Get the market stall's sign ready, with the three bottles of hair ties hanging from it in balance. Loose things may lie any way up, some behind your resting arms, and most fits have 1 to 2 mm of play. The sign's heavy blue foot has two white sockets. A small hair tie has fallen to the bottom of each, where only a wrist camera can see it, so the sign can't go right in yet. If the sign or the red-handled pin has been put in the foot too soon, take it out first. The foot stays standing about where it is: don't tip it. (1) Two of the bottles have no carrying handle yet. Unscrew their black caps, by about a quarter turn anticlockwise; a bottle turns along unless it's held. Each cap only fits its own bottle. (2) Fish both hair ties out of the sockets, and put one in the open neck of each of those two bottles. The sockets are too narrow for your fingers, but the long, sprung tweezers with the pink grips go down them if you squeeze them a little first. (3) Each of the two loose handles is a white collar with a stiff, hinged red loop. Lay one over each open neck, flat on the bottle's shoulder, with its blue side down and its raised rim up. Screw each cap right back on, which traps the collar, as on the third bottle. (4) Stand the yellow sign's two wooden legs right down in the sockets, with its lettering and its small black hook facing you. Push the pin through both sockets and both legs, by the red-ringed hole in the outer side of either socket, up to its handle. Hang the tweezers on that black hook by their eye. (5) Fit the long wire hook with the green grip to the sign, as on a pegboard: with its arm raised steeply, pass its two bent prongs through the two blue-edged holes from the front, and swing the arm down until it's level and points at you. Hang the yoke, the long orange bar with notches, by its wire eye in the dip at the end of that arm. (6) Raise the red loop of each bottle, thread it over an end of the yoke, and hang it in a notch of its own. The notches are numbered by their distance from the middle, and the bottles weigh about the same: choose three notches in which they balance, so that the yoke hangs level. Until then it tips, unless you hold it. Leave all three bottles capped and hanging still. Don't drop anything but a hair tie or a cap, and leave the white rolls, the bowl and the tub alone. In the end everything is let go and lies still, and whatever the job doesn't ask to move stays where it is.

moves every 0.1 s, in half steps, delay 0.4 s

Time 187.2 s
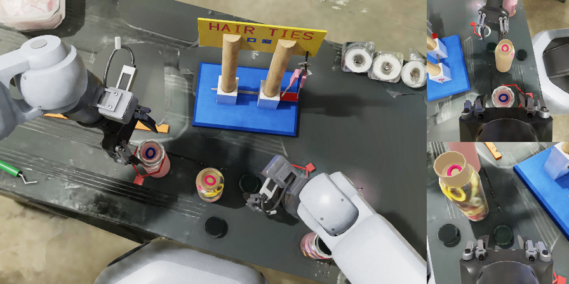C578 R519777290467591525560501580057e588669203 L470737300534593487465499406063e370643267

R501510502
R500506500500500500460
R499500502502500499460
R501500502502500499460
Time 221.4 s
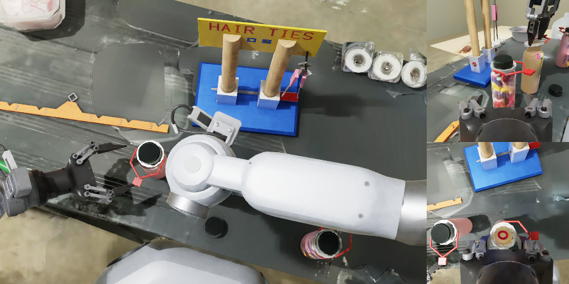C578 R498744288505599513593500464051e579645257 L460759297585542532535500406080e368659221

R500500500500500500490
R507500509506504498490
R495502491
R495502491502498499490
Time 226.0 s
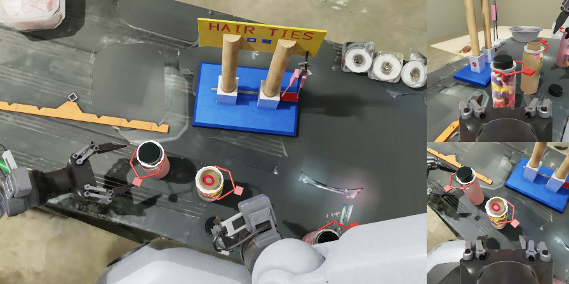C578 R508743272480591537590502543063e595621257 L460759297585542532535500406080e368659221

R492546486500490500500
R495538491502492499500
R489536491502492499500
R494536487500494500500
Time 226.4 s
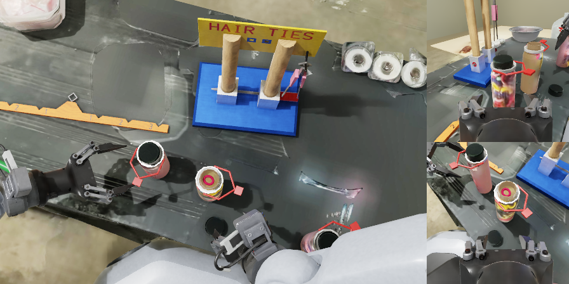C578 R507755268476590536584501554063e591627258 L460759297585542532535500406080e368659221

R493528491500494500500
R496524493
R494518493500496500500
R494516493
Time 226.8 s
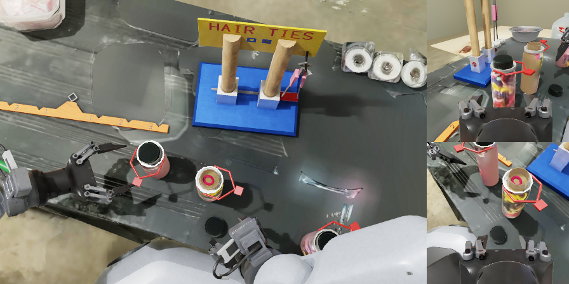C578 R505763265474590535581501559063e587632259 L460759297585542532535500406080e368659221

R495516497500496500500
R495516495
R496516495500496500500
R496510495
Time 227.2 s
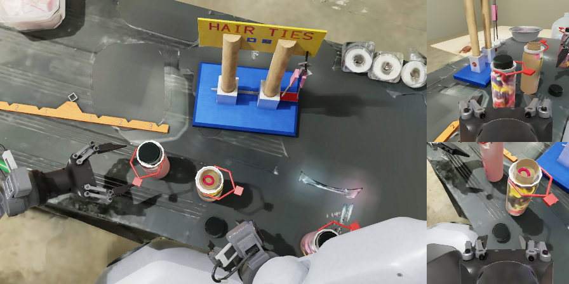C578 R504767264473590534579500561063e585635259 L460759297585542532535500406080e368659221

R499504498
R498500499
hold
hold
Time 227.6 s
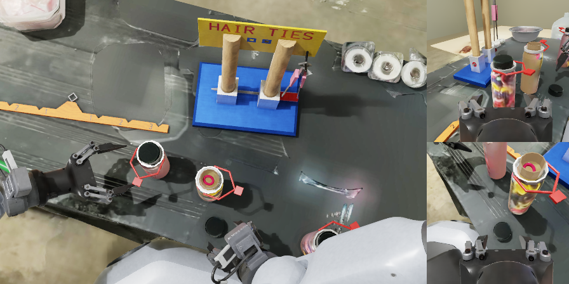C578 R504770264473590533578500563063e584637259 L460759297585542532535500406080e368659221

R493516504500500500494
R488530510500500500494
R487532512502500501495
R489526513
R492522508
R492518508
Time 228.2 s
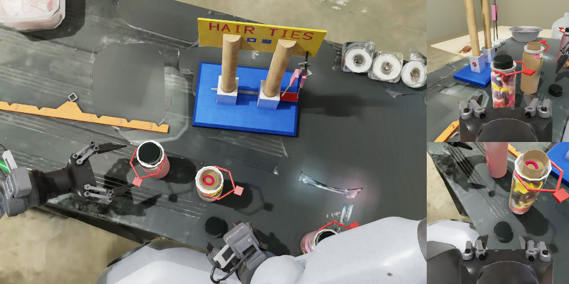C578 R503772264472590533577501563060e583638260 L460759297585542532535500406080e368659221

R493514506e501516487
R493512506e505516486
R498514507
R498514507
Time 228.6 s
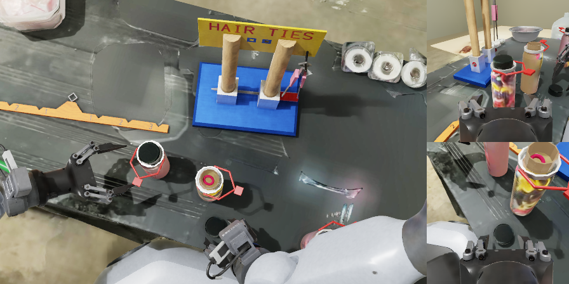C578 R501777266472590534577500563057e580642259 L460759297585542532535500406080e368659221

R497510503
R496504501500502500460
R496500501500502500460
R496500501500500500460
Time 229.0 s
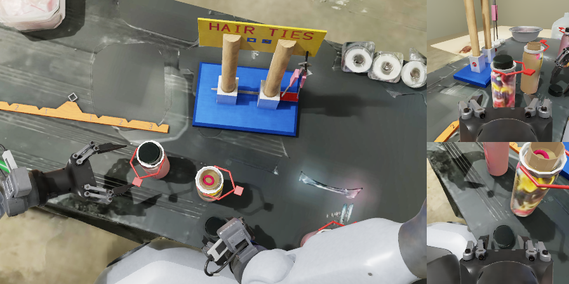C578 R500780267472590534577500563057e580645258 L460759297585542532535500406080e368659221

R498500501500500500460
R498500501500500500460
R498500501500500500460
hold
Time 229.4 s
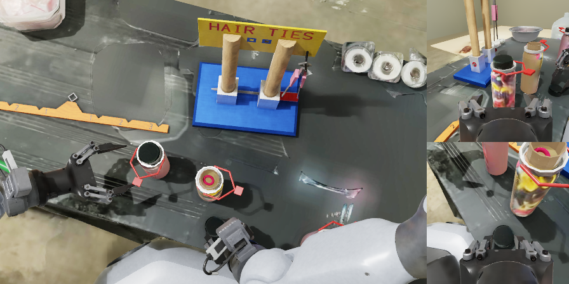C578 R500781267472590534578500563042e579646258 L460759297585542532535500406080e368659221

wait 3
R502470499 L503500487500498500500
R504440499 L503502474499494498500
R501424498 L504502464501494496500
R499448496 L503502474
R504448493499496502490 L502502479500496500500
R512436492 L504500476501494498500
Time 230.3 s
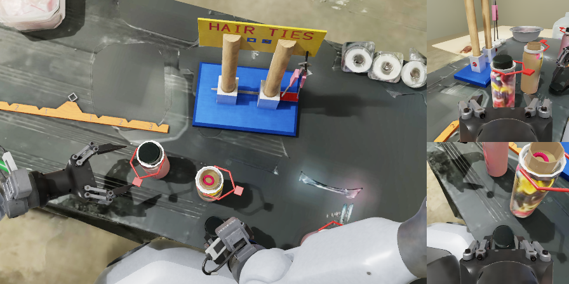C578 R500777268473590534578500563042e580644258 L460759296584542533537500407080e368659220

R517426493 L509502464501494496500e510504460
R508450492 L506502476e512506468
R510450491500496500490 L507500481501494498500
R514438490 L512500482503492497500
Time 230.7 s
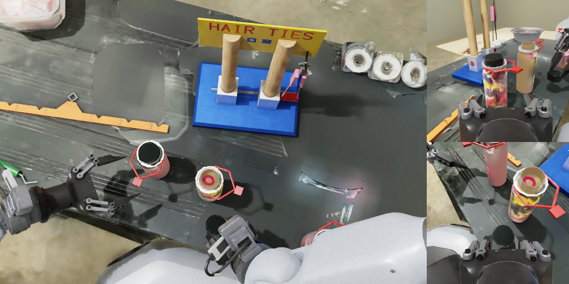C578 R502765267472590534577500564042e585635259 L460760291584540537540500408080e368658216

R517426493501496502490 L519502470501492496500
R508450492e529462484 L513502480
R511450495499494502490 L516502483501496498500
R514436498499490502490 L522502482503492497500
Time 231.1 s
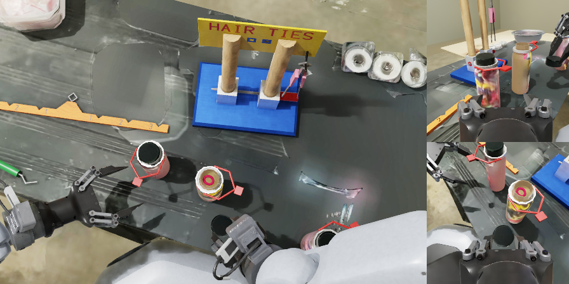C578 R504754266471590533576500565042e591626259 L462760286583538541544501410080e370659210

R518428505502488501490 L527504472501490496500e530514457
R514448513503476503490 L534504472500490494500e537518453
R512464522502466506490 L538502479504486493500
R518484536504464505490 L541506484505486495500
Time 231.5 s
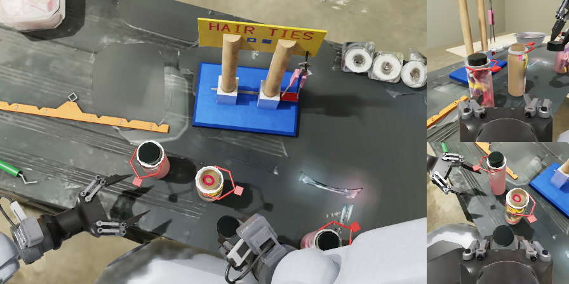C578 R507742265469590532574501568042e597616256 L465760282582536545548501412080e373661205

R518498543504464505490 L545510483501486496500
R516506541504464505490 L546506495500488494500
R514506544505466505490 L550506501502490493500
R514508542503464503490 L549506511503490495500
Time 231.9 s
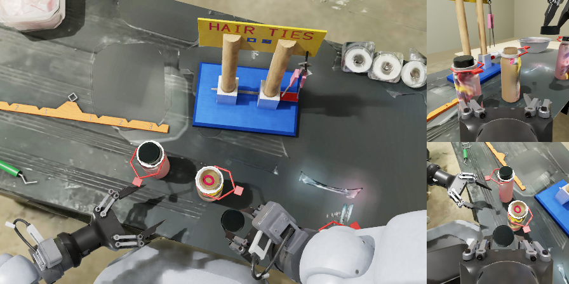C578 R508733267461588526561503579042e600602254 L471761278580532551554501416080e379664198

R514508542503464503490 L550504515503492495500
R515506546505464505490 L529502509
R514508542504464505490 L507500504
R514508542504464505490
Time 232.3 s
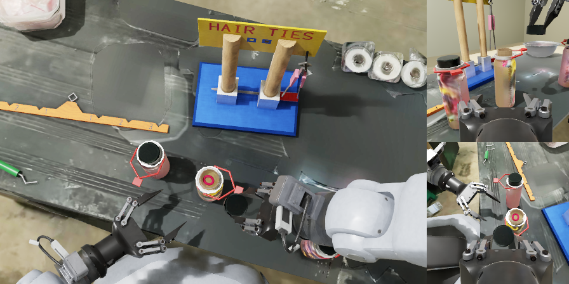C578 R509733274450585514534504594042e597595257 L482762277576528559562500421080e389669193

R512508544504464505490
R508506529503480503490
R507506527503484503490
R505504517501476504490
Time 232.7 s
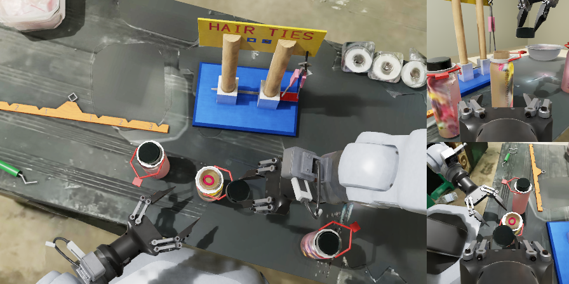C578 R511734281444583501507504600042e592593262 L487763278575526561564499423080e394671192

R506504528503478503490
R503502520502488501490
R505504511500490500490
R501502510501486502490
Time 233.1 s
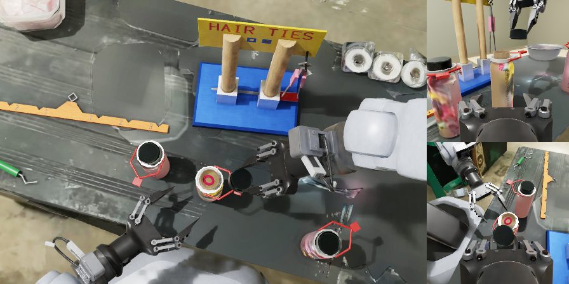C578 R512735286441581491488503599042e588595266 L487763278575526561564499423080e394671192

R502504516503484503490
R504504515501484504490e495518504
R504504515501486502490e497520503
R501502512502494501490
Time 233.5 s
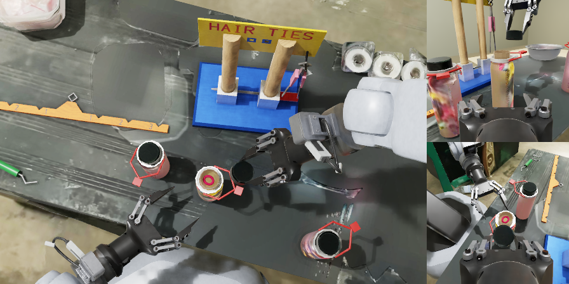C578 R513736289442580485478502597042e585597269 L487763278575526561564499423080e394671193

R499500504
hold
hold
hold
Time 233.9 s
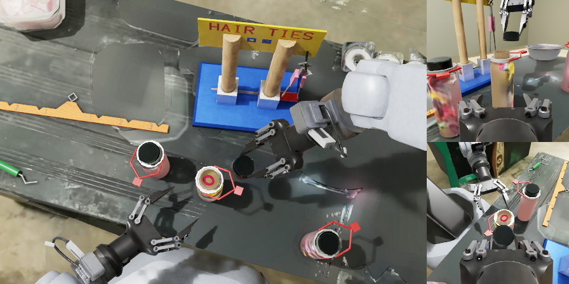C578 R513736292442579480468500595042e583600270 L487763278575526561564499423080e394671193

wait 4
R480500495495498512490 L524508518500500500496
R464502489493498521490 L542514532
R467508493493500519490 L547510537
R483504498496502509490e513536488 L526506518
R486502502498502509490e517534485 L520508511498500501493
R482500501497502511490 L524510512498500501493
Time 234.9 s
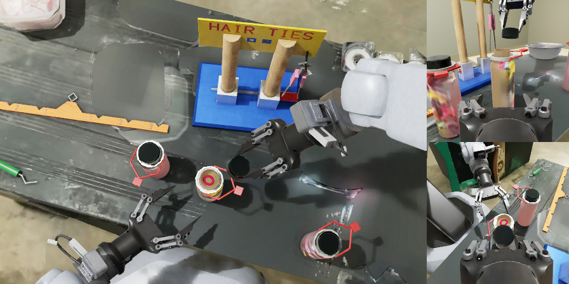C578 R510736291437575478467500594042e583603269 L489764281574526561564500423078e395673194

R481504497496500509490 L527504515500500500495e505512526
R485502500498500507490 L520504513e499508525
R488500501498500507490e512530484 L516506506
R492502500498500507490e516532481 L514506506
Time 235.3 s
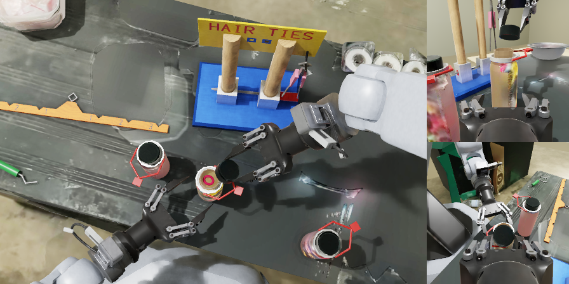C578 R506737289431568476467500594042e585610268 L495766285574526562564499423073e399676197

R493502504500502506490 L514504506
R492502502499500504490 L515504508
R492502502499500504490 L514504506e501506518
R494502502e510522485 L509502504e495502518
